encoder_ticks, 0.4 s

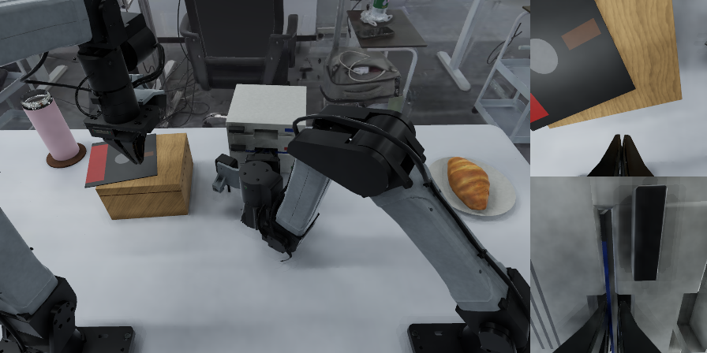R joints 55 141 61 78 61 -89, 398 4 61, 100 -10 -1, 1 0 100, 9. L joints -16 94 84 -80 0 -4, 277 231 160, -2 0 -100, -20 -98 1, 3. Camera -178 0 563, 70 1 -71, 0 -100 -2
2673,3649,2747,2939,2739,1034,9,1867,3122,3002,1133,2051,2004,3

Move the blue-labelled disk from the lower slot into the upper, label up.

2673,3650,2747,2939,2739,1034,0,1865,3119,2931,1199,2050,2007,3
